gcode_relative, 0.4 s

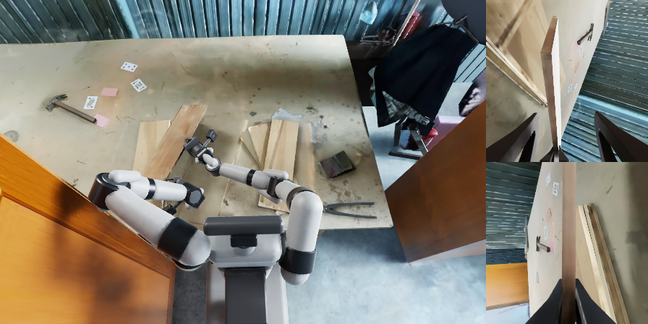R 524 240 160, 74 56 -37, -17 -38 -91, 10. L 298 288 203, 59 70 -40, 14 39 91, 50. Camera -184 -4 1292, 46 0 -89, -3 -100 -2

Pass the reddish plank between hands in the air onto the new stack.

T1 G91 G1 X0.2 Y0.1 Z0.5 A-0.2 B-0.2 C0.1 S0.0
T2 G91 G1 X13.0 Y15.8 Z-25.9 A-0.2 B0.3 C-0.4 S50.4
